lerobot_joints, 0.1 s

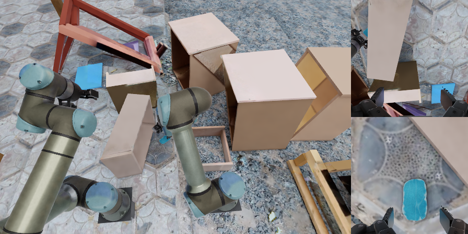R joints 107 -42 110 -158 -90 71, 493 12 84, 0 1 -100, 80 60 0, 72. L joints 71 -126 113 -105 -82 -15, 378 335 680, 48 0 -88, 2 100 1, 88. Camera -185 -31 1308, 56 -3 -83, -8 -100 -1
{"right_j1.pos": 106.9, "right_j2.pos": -41.7, "right_j3.pos": 110.1, "right_j4.pos": -158.5, "right_j5.pos": -90.2, "right_j6.pos": 70.9, "right_grip.pos": 83, "left_j1.pos": 71.4, "left_j2.pos": -126.3, "left_j3.pos": 113.0, "left_j4.pos": -104.7, "left_j5.pos": -81.7, "left_j6.pos": -14.6, "left_grip.pos": 100}

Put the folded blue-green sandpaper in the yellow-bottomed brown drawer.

{"right_j1.pos": 107.5, "right_j2.pos": -38.7, "right_j3.pos": 108.6, "right_j4.pos": -160.0, "right_j5.pos": -90.2, "right_j6.pos": 71.4, "right_grip.pos": 83, "left_j1.pos": 71.4, "left_j2.pos": -126.3, "left_j3.pos": 113.0, "left_j4.pos": -104.7, "left_j5.pos": -81.7, "left_j6.pos": -14.6, "left_grip.pos": 100}
